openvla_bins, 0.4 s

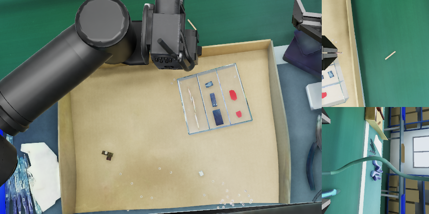R 301 -224 730, -19 -87 45, 95 -28 -13, 107. L 43 -93 799, 17 12 98, 98 3 -18, 2. Camera 854, -18 -15 -97

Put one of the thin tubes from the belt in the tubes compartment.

128 128 128 128 128 128 255 138 153 145 121 123 85 0
